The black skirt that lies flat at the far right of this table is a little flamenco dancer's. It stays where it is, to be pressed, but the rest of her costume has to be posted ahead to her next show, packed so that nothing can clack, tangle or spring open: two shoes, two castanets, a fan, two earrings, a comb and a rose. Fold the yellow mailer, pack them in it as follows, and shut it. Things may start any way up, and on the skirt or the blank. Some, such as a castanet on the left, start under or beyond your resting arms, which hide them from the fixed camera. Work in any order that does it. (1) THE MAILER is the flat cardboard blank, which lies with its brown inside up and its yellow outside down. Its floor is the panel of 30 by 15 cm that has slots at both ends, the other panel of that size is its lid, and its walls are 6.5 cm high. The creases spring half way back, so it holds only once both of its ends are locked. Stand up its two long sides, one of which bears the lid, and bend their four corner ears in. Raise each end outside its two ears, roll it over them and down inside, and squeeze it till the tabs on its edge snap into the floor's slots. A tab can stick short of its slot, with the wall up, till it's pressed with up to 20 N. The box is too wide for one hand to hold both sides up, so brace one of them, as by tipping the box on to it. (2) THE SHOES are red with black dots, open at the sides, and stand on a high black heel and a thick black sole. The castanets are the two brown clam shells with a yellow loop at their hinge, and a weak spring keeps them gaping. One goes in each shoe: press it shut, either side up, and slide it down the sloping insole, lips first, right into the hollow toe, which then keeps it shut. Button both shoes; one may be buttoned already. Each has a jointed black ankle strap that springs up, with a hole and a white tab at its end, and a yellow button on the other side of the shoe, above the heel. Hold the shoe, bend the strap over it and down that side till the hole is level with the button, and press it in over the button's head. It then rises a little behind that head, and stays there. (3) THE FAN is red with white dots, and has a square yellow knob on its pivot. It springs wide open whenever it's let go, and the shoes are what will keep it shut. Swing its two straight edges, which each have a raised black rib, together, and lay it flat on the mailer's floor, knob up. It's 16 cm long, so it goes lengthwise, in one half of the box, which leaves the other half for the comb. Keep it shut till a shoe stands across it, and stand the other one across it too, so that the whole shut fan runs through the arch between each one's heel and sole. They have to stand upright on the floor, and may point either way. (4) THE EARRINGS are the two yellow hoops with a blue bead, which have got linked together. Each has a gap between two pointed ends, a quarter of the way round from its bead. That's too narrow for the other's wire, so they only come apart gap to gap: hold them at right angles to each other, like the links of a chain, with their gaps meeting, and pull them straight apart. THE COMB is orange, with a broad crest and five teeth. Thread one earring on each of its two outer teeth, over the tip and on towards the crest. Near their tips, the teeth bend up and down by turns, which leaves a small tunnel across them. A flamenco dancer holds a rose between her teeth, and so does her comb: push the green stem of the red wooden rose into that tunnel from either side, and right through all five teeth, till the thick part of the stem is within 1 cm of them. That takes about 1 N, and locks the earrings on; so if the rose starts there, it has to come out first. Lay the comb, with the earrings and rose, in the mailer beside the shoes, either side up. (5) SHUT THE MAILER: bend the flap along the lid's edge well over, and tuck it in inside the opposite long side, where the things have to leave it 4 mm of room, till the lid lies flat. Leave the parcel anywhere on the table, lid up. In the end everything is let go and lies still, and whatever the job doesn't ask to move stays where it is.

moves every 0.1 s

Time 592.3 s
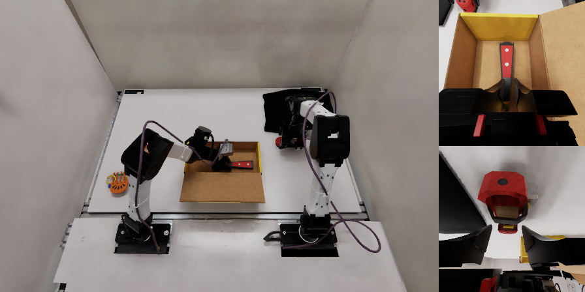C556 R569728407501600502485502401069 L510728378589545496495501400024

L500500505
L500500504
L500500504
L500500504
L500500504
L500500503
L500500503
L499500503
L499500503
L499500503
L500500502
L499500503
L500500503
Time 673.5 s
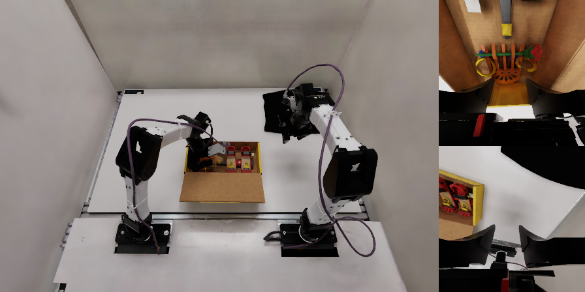C556 R569694387489593534597502526055 L472727381522597494497495400081

L500495501
L501490502
L502490502
L502490502
L501484502504500497500
L500478502505499496500
L499472501507499496500
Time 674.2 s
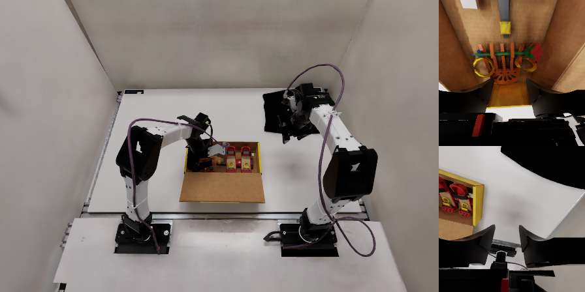C556 R569694387489593534597502526055 L472727380521598494498494400081

L499468502508499495500
L500462500509500494500
L500458499511500493500
L500451497513500492500
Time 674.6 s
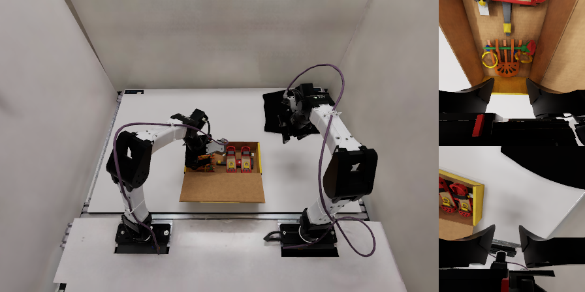C556 R569694387489593534597502526055 L472717380527596503497504400081

L501446497514501491500
L502444497515501490500
L502446496515501491500
L501464495509501494500
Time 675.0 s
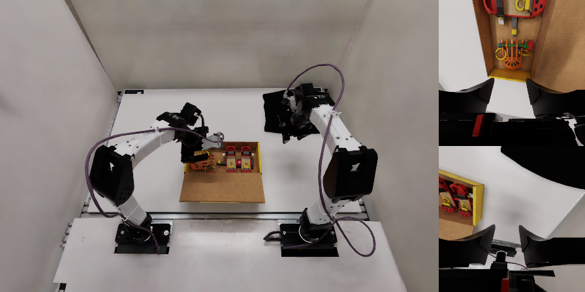C556 R569694387489593534597502526055 L472701381535592518498520402081

L501480496505501496500
L500493496
L500498497
L500497497
L500497497
L500497497
L500497497
L500497497
L500497497
L500497497
L501497497
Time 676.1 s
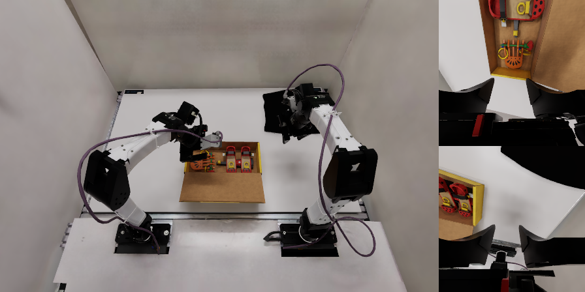C556 R569694387489593534597502526055 L472699380537591520498522403081

L501497498
L501497499
L501498499
L501498499
L502498499
L502498499
L502498499
L501498499
L502498499
L501498499
L501498499
L501498499
R492499504500495503500 L502484495504501497500
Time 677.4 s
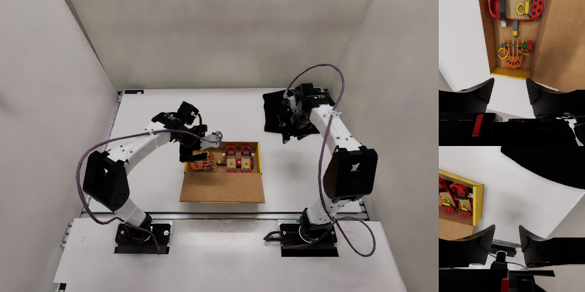C556 R569694387489593534597502526055 L472698380537591520498522403081

R484497508501491505500 L503470491508502494500
R478496511501487508500 L503459488511503492500
R473494514502484510507 L505455483513504491500
R467494514502481511507 L506459479512505491500
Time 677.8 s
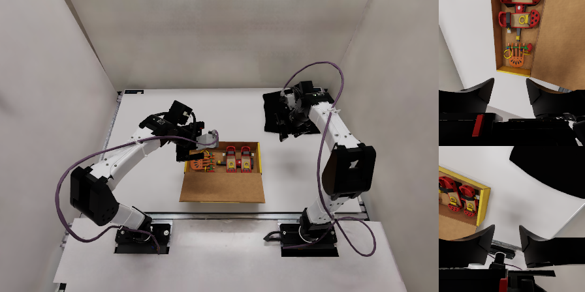C556 R565693390481592534594507534058 L472685376545584530498535406081

R469494512502482510505 L506471480509505494500
R466494512503481511500 L508480474503500492500
R466494512503480512500 L509486469498495490500
R469494511503482511500 L508493470495492490500
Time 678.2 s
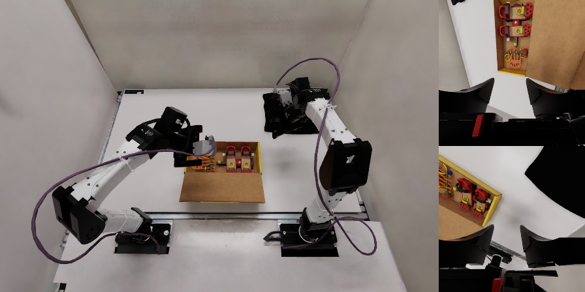C556 R558692394467589532587515548061 L474678366553578534498541409081

R468493512503482511507 L509495467493491489500
R468493512504482511507 L509498465491490489500
R468493512504482511506 L510502463490491489500
R467493511504481512505 L511501461489491489484
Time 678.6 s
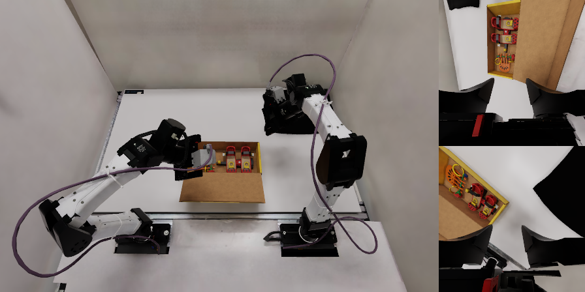C556 R551691398456585529578520560068 L476677353559575530505534406080

R466493511504481513500 L510500461488491489484
R466492511504481513500 L510500463488491489488
R465492510505481513500 L510501463487491490481
R464492509505480513500 L510502462486492491481
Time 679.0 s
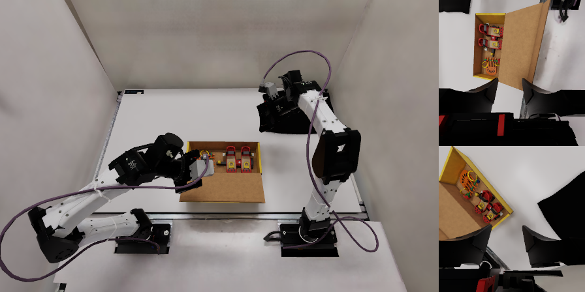C556 R544690402444579525566524571072 L478677339567571523510523403055

R466492508505481513500 L510501466486492492487
R465491509505481514507 L511506466485494494481
R464492509506480515507 L511509466485496497482
R467492507505482514505 L510511472487497499487
